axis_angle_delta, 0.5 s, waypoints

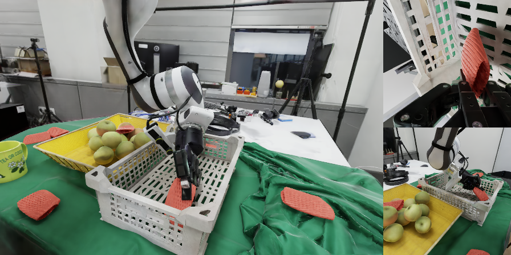R 402 -164 75, -75 -37 -54, 62 -14 -77, 15. Camera 93 -297 357, 86 38 -34, 42 -91 5

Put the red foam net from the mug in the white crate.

position: 0.1 -0.8 -0.1; rotation: -0.79 -0.37 -0.50 0.6; gripper: 5.5
